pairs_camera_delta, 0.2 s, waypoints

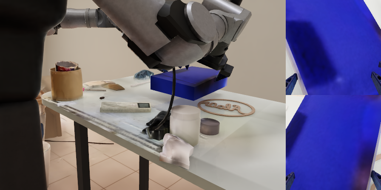R 206 -77 942, 0 40 92, 89 42 -18, 103. L 116 -97 1019, 77 63 13, 30 -17 -94, 103. Camera 283, 1 -96 -27

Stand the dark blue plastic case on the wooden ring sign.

R: position x=+11 y=+1 z=-21 rotation rx=+1.0 ry=-1.3 rz=+0.4 grip=-1 | L: position x=+27 y=+2 z=-33 rotation rx=-0.6 ry=+1.5 rz=-0.9
